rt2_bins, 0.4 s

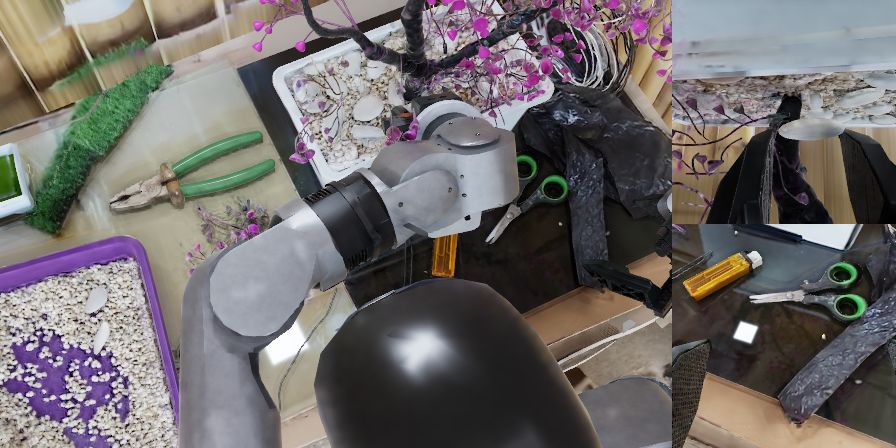R 165 -274 105, 75 34 -57, 39 -92 -3, 82. L 330 -140 152, 72 -14 -68, 17 98 -1, 30. Camera -8 82 761, 39 -16 -90, -39 -92 0

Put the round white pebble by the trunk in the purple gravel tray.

0 128 128 128 128 128 128 0 116 164 132 131 136 124 202
